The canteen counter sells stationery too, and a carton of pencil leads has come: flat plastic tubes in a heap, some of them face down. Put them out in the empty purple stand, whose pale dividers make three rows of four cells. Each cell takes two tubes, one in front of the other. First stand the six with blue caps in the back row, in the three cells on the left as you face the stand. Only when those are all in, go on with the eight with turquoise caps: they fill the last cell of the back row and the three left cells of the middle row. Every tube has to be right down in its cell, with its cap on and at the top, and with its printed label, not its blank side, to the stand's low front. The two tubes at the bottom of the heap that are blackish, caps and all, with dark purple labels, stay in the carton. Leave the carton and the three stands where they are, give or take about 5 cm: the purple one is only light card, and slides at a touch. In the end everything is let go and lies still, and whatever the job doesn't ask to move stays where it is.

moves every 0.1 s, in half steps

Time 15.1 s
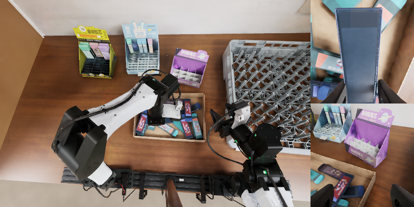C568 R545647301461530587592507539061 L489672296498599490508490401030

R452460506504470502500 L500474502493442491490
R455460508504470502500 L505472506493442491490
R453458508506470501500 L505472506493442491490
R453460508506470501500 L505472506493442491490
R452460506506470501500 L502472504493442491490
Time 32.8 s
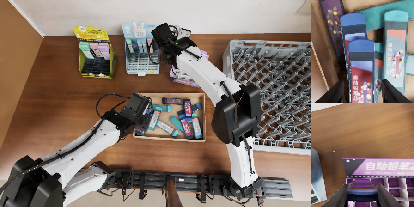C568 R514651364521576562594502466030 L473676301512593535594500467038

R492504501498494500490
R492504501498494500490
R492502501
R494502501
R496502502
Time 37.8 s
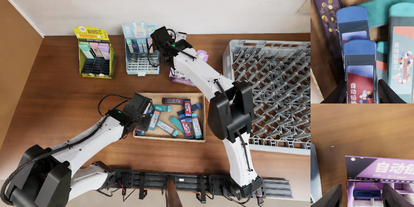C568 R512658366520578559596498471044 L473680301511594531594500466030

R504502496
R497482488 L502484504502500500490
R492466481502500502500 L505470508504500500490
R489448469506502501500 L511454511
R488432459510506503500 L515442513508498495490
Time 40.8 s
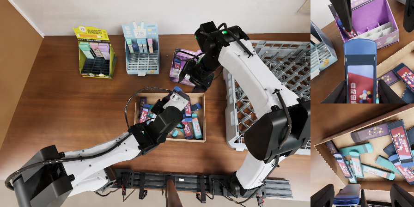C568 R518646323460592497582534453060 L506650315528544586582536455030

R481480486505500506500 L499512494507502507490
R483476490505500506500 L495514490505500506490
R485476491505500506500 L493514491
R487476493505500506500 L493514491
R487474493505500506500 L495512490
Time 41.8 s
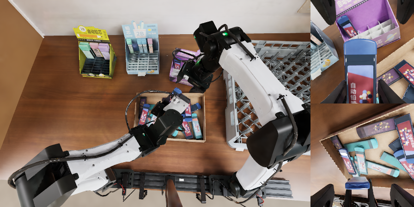C568 R516643321458591499581537454060 L505652314527543586580540455030

R500504500 L502498498500500500493
R500504500 L502498500
R500504500
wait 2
R491506495500498502500
R481508492503496506500
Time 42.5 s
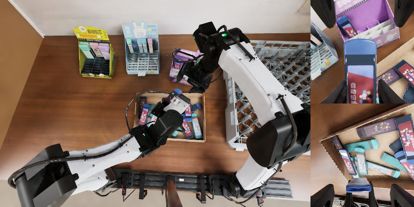C568 R515644321457590499581538455060 L505652313527542586580540455030

R477510486503496508500
R479504486505496508500
R485500487505498506500
R491496491
R495500492
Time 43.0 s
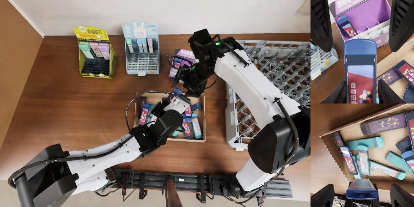C568 R511647319454589500580541457060 L505652313527542586580540455030

R495504494502502498500
R495506492
R497504494504502496500
R502498498
R502494504504500498500
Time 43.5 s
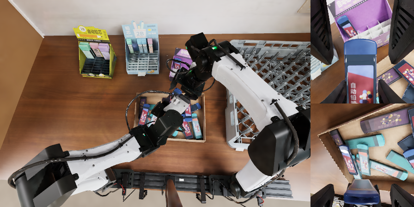C568 R509649318454589499580541457060 L505652313527543586580540455030

R504492504
R505492506
R505494506
R505492506
R505494506
R505494506
R505494506
R505494506
R505492506
R502492504
R502492504
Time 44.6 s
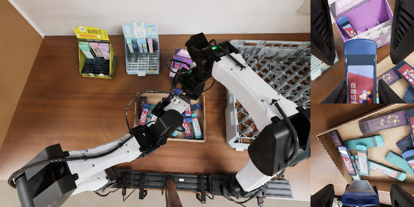C568 R510649318456590500581540457060 L505651314527542586580540455030

R500492504
R500492504
R500494502
hold
hold
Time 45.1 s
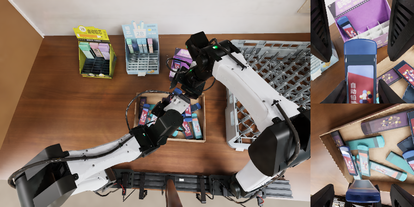C568 R510648318455589501581541458060 L506651314527542586580540455030

hold
hold
R500502500500502500461
R500502500500500500461
R500502500500500500482
R500502500500500500492
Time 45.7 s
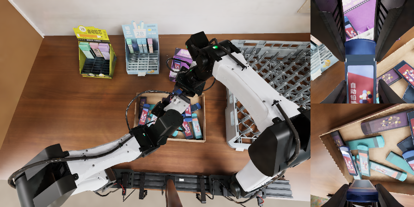C568 R510648318455589501581541458030 L505651314527542586580540455030

R500502500500500500492
R500502500500500500492
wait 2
L500500500500500500524
L500500500500500500524
L500500500500500500514
hold
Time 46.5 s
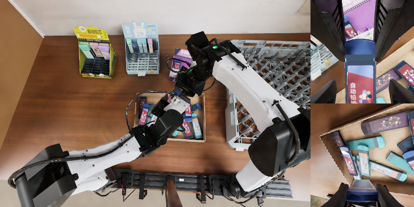C568 R510648318455589501581541458030 L506651314527542587580540455053

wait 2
R509498509 L493496491500500498500
R516496521 L488492481500498496500
R519488536502500496490 L479490470498498496491
R521484550505500491490 L470488463497496494491
R509488549514502481490 L465492471487490491495
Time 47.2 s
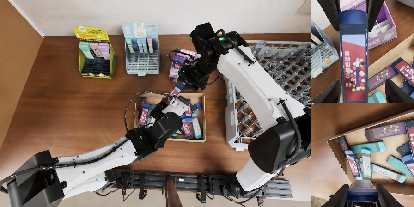C568 R512642323456590506581542459030 L504649310527545585580539454045

R502494542522506472490 L464498479477484488500
R499500538525506466490 L463508487471480487500
R491500537527506461490 L467500493470480481500
R493494539529508461490 L462508497468478481500
R496494543530510459490 L461516495468478481500
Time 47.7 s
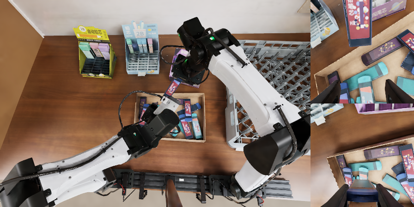C568 R511638328474594523588533467030 L494655306517563576584531455045

R498494544530510457490 L463520495468478483500
R496494545530510457490 L461522493466480485500
R496496547530510457490 L463518495466480485500
R498500546532510455490 L465518495466480483500
R498500548534512455490 L467518495466480483500
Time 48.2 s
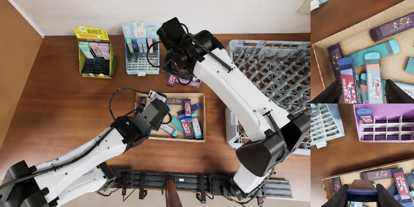C568 R509633334496589545594518471030 L484661305509579560591518462045

R498498548534512455490 L467522493465480485500
R502502546528512459490 L471524493467482487500
R506506544523510466490 L477522494471484489500
R506510540518510472490 L481518494475486488500
R503514530512506479490 L490512497483490491500
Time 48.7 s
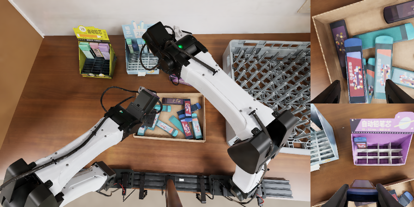C568 R509630340514580559595507469030 L477665305507590544595507470045

R501520528507504485490 L492510497487492493500
R498524526501502488490 L491510495487492493500
R500532526497502488490 L486510495486492495500
R501534528497500490490 L486510497486492495500
R503534528497500490490 L488510499488492495500
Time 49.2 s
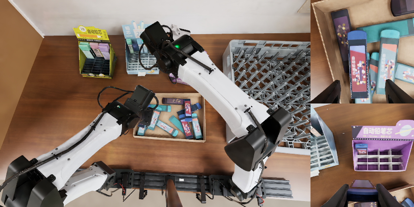C568 R508630343515578561595505470030 L474667304507593536596503473045

R503530528497502492490 L490508497488492495500
R504532524495502492490 L494506497492496497500
R502530520497502492490 L498502498496496496500
R499526516497502494490
R499526514497502494490
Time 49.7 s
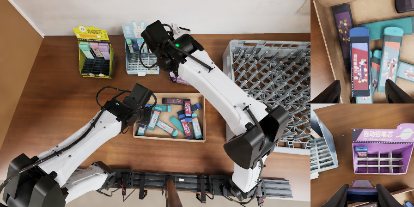C568 R509631345516577561595505470030 L474667304507594533597501475045

R499526514497502492490
R501526514497502492490
R501524512497502494490
R503512508
R502502504
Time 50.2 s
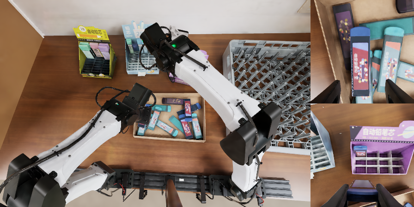C568 R509634346518578560595501469030 L473667304507594533597501476045

R502496504
hold
hold
hold
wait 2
R501512510 L500508504500500500495
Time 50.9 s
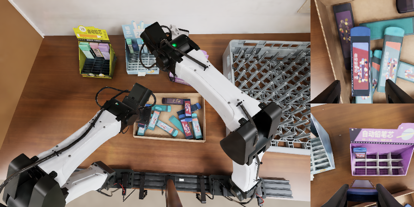C568 R509634347518577561595502469030 L473668304507594533597501477044

R502522522 L501516508502500500495
R507542537 L501532512504502500500
R510556547494498497490 L499546514504502500500
R510562547494496497490 L492558503500502502500
R506556542494494499490 L489558495496504504500
